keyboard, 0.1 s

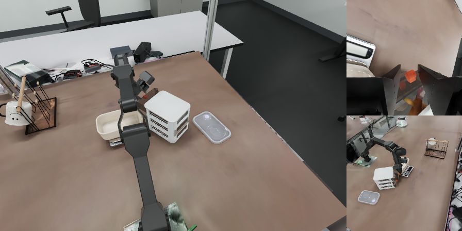R -147 606 675, 22 84 50, 65 -51 57, 30. Camera 736, 0 74 67, 100 0 0

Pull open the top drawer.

> z2
